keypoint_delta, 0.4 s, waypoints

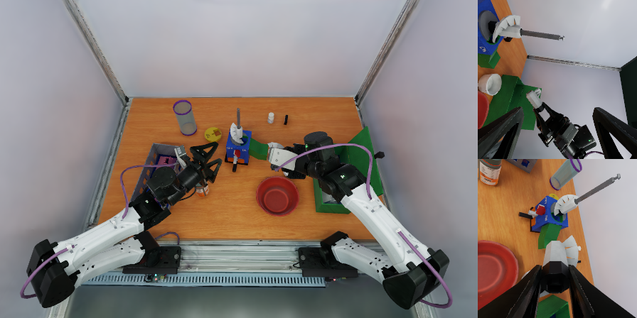R 127 703 425, -48 60 64, 19 -64 75, 27. L -79 663 407, 67 2 75, -8 -99 10, 77. Camera 966, -1 86 51, 100 1 0

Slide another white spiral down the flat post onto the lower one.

R439495498445422515423407471 L500493499499492499502500500
